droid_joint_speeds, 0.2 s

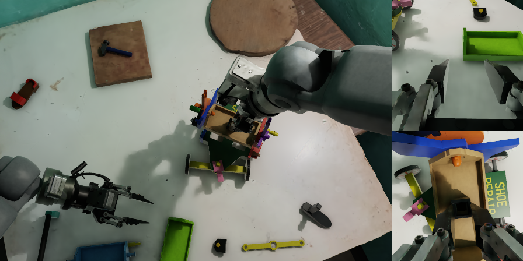R joints 58 81 -104 90 113 -41 -10, 481 73 139, 8 24 -97, 93 -36 -1, 22. L joints 20 -8 47 -90 -47 -32 67, 278 262 54, -10 -86 -50, -99 12 -1, 43. Camera 183 140 922, 33 2 -94, 6 -100 0

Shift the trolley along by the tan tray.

[0.17, 0.15, -0.28, 0.00, 0.38, 0.21, 0.05, 1.00, 0.00, 0.00, 0.00, 0.00, 0.00, 0.00, 0.00, 0.50]
